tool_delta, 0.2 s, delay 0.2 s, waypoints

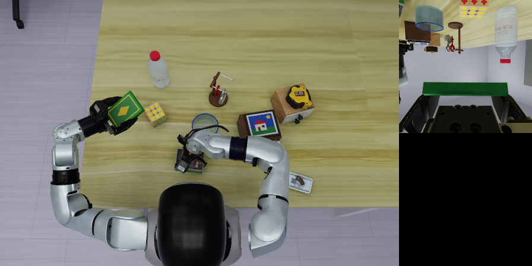R -27 930 263, -26 96 -5, 83 20 -51, 10. L -186 784 360, 79 26 55, -57 0 82, 71. Camera 975, 1 94 35, 100 -2 0

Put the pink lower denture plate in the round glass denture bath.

R508490470501499502490 L500500500500500500484
